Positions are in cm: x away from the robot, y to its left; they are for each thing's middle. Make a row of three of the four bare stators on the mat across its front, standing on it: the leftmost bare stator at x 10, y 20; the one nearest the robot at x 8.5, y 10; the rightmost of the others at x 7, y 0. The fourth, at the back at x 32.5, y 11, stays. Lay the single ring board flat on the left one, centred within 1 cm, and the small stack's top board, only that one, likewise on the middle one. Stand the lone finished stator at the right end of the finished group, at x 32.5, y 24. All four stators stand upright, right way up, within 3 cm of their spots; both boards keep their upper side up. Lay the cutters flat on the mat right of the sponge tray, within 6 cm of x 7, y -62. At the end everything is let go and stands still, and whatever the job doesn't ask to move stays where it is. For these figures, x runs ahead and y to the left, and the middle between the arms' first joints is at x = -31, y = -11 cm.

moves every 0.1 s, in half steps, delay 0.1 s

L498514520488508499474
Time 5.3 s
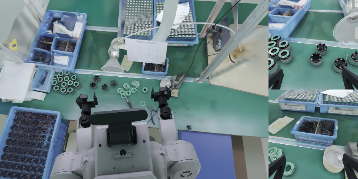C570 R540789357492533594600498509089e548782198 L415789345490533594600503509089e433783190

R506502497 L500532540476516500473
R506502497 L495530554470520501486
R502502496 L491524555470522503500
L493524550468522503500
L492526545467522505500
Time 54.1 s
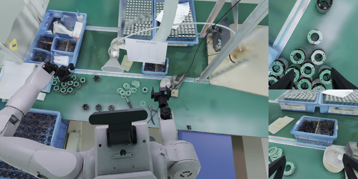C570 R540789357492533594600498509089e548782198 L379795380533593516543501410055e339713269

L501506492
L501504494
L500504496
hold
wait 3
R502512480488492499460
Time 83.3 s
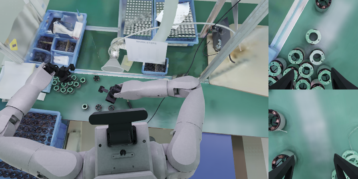C570 R451813346464593510532503595062e575734330 L380796379533593516543500410055e339713269

R554496525e548496482
R554494529e548500478
R560500520
R571504515
R555502517
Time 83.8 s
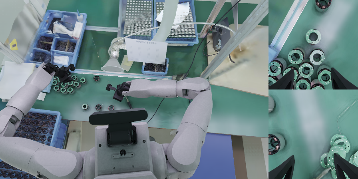C570 R467814349463593508531504595062e588731326 L380796379533593516543500410055e339713269

R552494525e542498476
R556492525e547500470
R568496522
R559508511
R557504515
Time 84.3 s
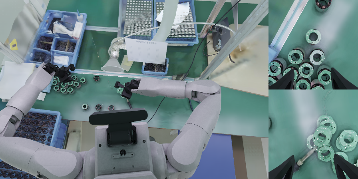C570 R482814355465593510533503594062e599728320 L380796379533593516543500410055e339713269

R556496521e541496470
R568492530e547496464
R554496523
R557510509
R559506511
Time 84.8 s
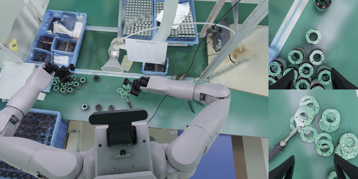C570 R495814359464593510532503595062e609726314 L380796379533593516543500410055e339713269

R570498525e541492466
R554492527e531502469
R556500525
R559512509
R559508511
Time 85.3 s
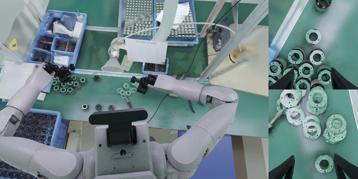C570 R507814362463592509531503595062e615724308 L380796379533593516543500410055e339713269

R554500521e525500472
R538506524e514512477
R521518514
R513532493
R507526493
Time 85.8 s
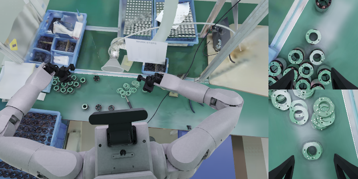C570 R517817366464593510533502594062e619724304 L380796379533593516543500410055e339713269

R504512504
R503510506e497516494
R503510506e497516492
R504516500
R504516496
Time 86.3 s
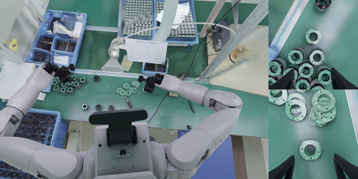C570 R519820368464593511533502595062e619727303 L380796379533593516543500410055e339713269

R500506498
R498500500
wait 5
R492508499
R486518497
R485522493
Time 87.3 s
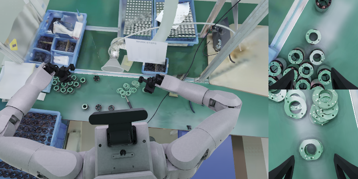C570 R518822368464593510532502595062e618728303 L380796379533593516543500410055e339713269

R487520491
R492516495
R498514500
R500516500
R500518500e495518493
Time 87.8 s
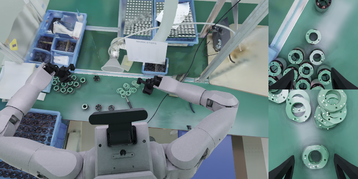C570 R516826366463592510532503595062e616730303 L380796379533593516543500410055e339713269

R500516500e495518493
R501512494
R500504496
hold
hold
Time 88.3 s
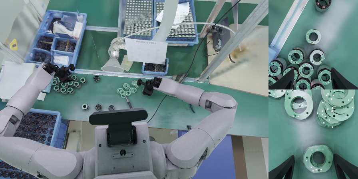C570 R516829365464593510532503595062e616732303 L380796379533593516543500410055e339713269

hold
R499500506
R499500510
R499494510
R499488506
R500490502
R500494502
R498496500
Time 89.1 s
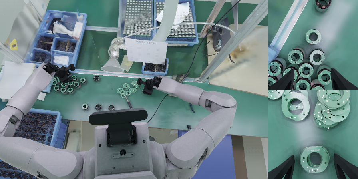C570 R516828367464593510532503595062e615732303 L380796379533593516543500410055e339713269

R498496502
hold
hold
hold
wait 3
R500500500498502500475
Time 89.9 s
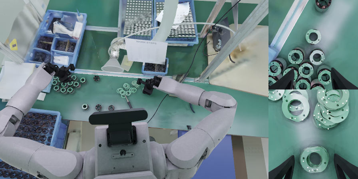C570 R516828367464593510532503595062e615732303 L380796379533593516543500410055e339713269

R500500500498502500475
R500500500500500500488
R502504498
hold
hold
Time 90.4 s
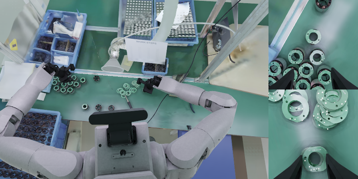C570 R516827367464593509533503595037e615732303 L380796379533593516543500410055e339713269

hold
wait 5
R500500500500500500517
R500498500500500500517
R500500500500500500510
hold
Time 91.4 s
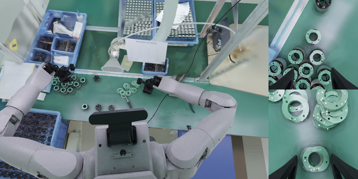C570 R516827367464593509533503595053e615732303 L380796379533593516543500410055e339713269

hold
hold
hold
hold
R500502500
hold
hold
hold
hold
R500504500
R500504500
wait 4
R500504502
R500504500
hold
hold
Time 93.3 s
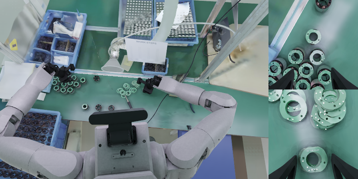C570 R516828368464593510533503594054e615732303 L380796379533593516543500410055e339713269

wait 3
R498502498500500500483
R498502500500500500483
R500502500500500500492
hold
hold
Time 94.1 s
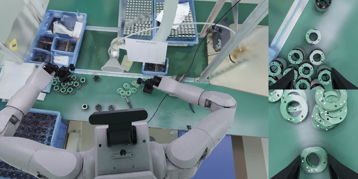C570 R516828367464593510532503595042e615732303 L380796379533593516543500410055e339713269

hold
R500470500500500500506
R500440500
R500452500
R505472512
R503492508
hold
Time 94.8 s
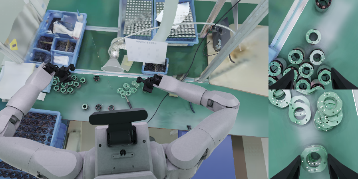C570 R515821367463593510532503595042e617730303 L380796379533593516543500410055e339713269

hold
hold
R483476492
R465452485
R442456475
R432468476
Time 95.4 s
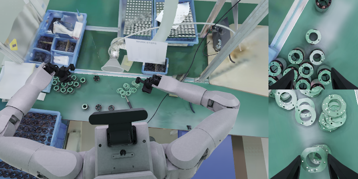C570 R511816364465593509533503594042e616730304 L380796379533593516543500410055e339713269

R425480469
R444490473e478502522
R447498469e476502524
R440494476
R427486481
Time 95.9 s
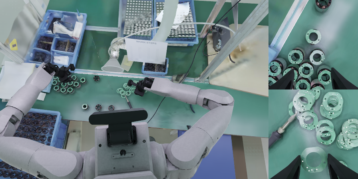C570 R499814359466593510534502594042e610732308 L380796379533593516543500410055e339713269

R442492477
R443500465e470506525
R441500466e465504529
R430494470
R439484486
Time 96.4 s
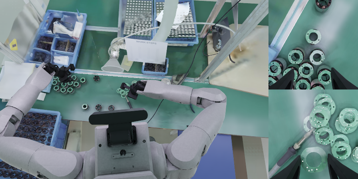C570 R485814352466593510534503594042e603736313 L380796379533593516543500410055e339713269

R440490476
R440498470e459504528
R431502462e449504533
R444494475
R441482491
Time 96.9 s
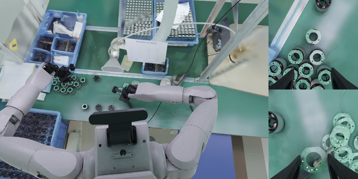C570 R472814345465593508533504594042e594739318 L380796379533593516543500410055e339713269

R439490482e453504526
R430496470e443504531
R442496471
R442490479
R440492478e448502521
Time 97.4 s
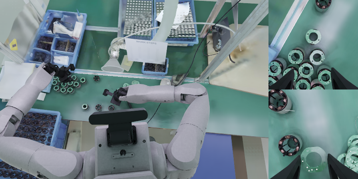C570 R457811340464593510532502595042e581741323 L380796379533593516543500410055e339713269

R430498470e437502526
R444496471
R442490479
R442494481e446500517
R440498476e442496521
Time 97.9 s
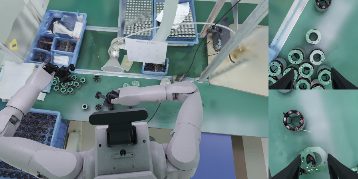C570 R445811335464593510533502594042e571742327 L380796379533593516543500410055e339713269

R444496471
R453498484
R463506493
R474510498e471492511
R477510492e475490512
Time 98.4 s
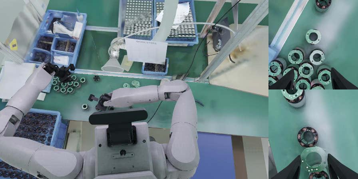C570 R434812331464593509533503594042e560743329 L380796379533593516543500410055e339713269

R482506496
R480500498
R482502498
R482504496
R482504496
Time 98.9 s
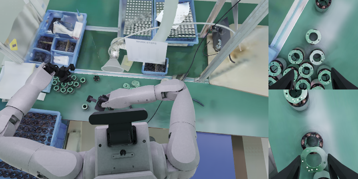C570 R431814330465593510532502595042e556743330 L380796379533593516543500410055e339713269

R488502497
R494500497
Re497492506
Re499492506
R498498502
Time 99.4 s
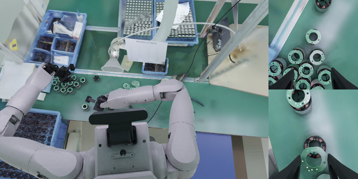C570 R429815329464593509532503595042e555743330 L380796379533593516543500410055e339713269

R498498504
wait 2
R493508505
R491514511
R491518509
R493514505
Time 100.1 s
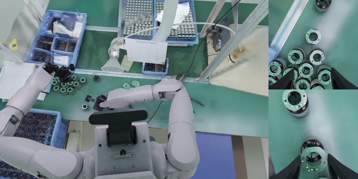C570 R428816331464593510533503594042e553743330 L380796379533593516543500410055e339713269

R496514502
R496516500
R498518498
R498518500
R500512498
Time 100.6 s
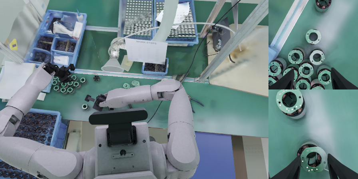C570 R427819333464593511533502594042e552743330 L380796379533593516543500410055e339713269

R500508496e503512490
R501504494e503512492
R503508492
R502504496
R502504496
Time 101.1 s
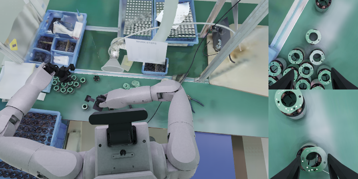C570 R426820332464593511533502594042e551745329 L380796379533593516543500410055e339713269

hold
R500502496
hold
R503502492
R505500488
R503500492
R502500496
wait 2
R502500500500500500521
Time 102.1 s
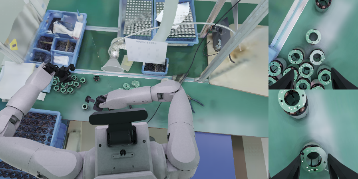C570 R426820331463593510533503594041e552745329 L380796379533593516543500410055e339713269

R502500500500500500522
R508478503500500500514
R514456505
R529434511
R538416526
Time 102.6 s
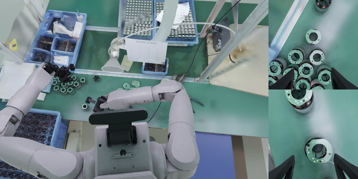C570 R429815328464593507532505595062e556743330 L380796379533593516543500410055e339713269

R551414537
R559422538
R561432534e560432524
R555438531e554428523
R532456527
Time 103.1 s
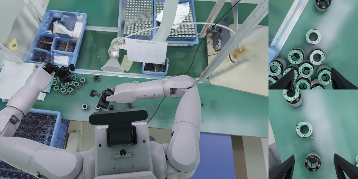C570 R441798335464593508532504595062e567734333 L380796379533593516543500410055e339713269

R509480513
hold
R497502494
R498500496
hold
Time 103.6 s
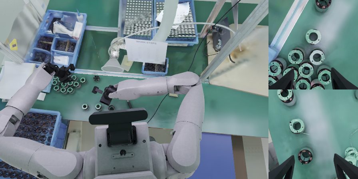C570 R445794338464593510533503594062e571728335 L380796379533593516543500410055e339713269

hold
hold
hold
hold
hold
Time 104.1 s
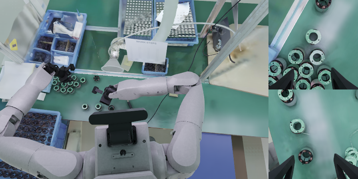C570 R444794338464593510533503594062e571728335 L380796379533593516543500410055e339713269

hold
hold
hold
hold
hold
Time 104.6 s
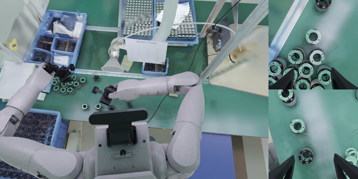C570 R444794338464593510533503594062e571728335 L380796379533593516543500410055e339713269

done
